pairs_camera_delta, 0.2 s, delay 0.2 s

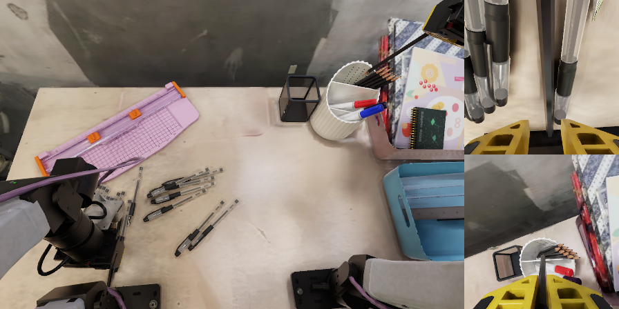R 320 -198 380, -6 -27 96, 93 34 15, 6. L -255 211 488, -3 64 77, 100 3 2, 23. Camera 571, 3 -39 -92

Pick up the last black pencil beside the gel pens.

R: position x=-3 y=-9 z=-4 rotation rx=+2.1 ry=-1.3 rz=-1.5 grip=-6 | L: position x=-1 y=+17 z=-10 rotation rx=-4.9 ry=-0.4 rz=+0.0 grip=+1
